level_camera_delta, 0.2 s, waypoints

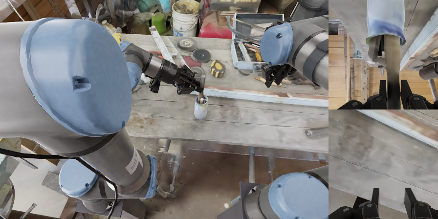R 339 533 451, 0 100 -1, 97 0 25, 30. L 96 580 479, 86 49 -14, 14 4 99, 18. Camera 754, -5 83 55, 100 6 0

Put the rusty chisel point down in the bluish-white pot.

R500500500500500500500 L500508500500500500482
